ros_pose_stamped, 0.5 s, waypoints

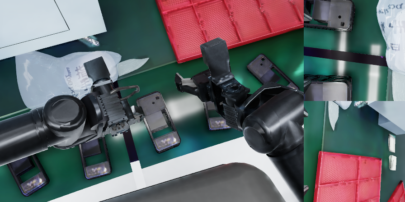R 415 -193 143, 74 10 -67, 14 -99 0, 101. L 328 36 106, 0 0 -100, 11 -99 0, 92. Camera 145 0 907, 27 -8 -96, -27 -96 0
right_pose: {position: {x: 0.4154, y: -0.1931, z: 0.1426}, orientation: {x: -0.911, y: -0.064, z: -0.406, w: 0.027}}
right_gripper: {position: 0.1010}
left_pose: {position: {x: 0.3280, y: 0.0356, z: 0.1060}, orientation: {x: 0.998, y: 0.057, z: 0.000, w: 0.000}}
left_gripper: {position: 0.0916}

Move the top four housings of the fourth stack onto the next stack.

right_pose: {position: {x: 0.3979, y: -0.1651, z: 0.1385}, orientation: {x: -0.954, y: -0.064, z: -0.293, w: 0.017}}
right_gripper: {position: 0.0955}
left_pose: {position: {x: 0.3279, y: 0.1085, z: 0.1128}, orientation: {x: 0.998, y: 0.056, z: 0.000, w: -0.001}}
left_gripper: {position: 0.0919}
